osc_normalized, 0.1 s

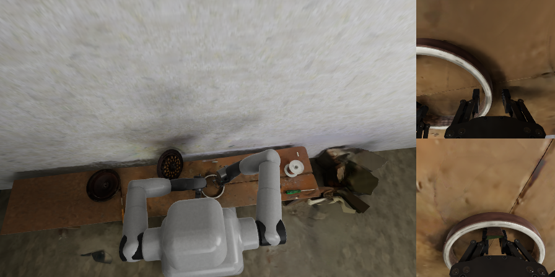R 295 -112 18, -4 8 -100, -92 -40 0, 17. L 291 9 19, 13 -3 -99, 20 98 0, 34. Camera 43 -36 1393, 39 -3 -92, -10 -100 -1

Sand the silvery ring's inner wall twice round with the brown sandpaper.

[0.000, 0.000, 0.000, 0.000, 0.000, 0.000, 1.00, 0.032, -0.011, 0.000, -0.002, -0.010, -0.120, 0.06]
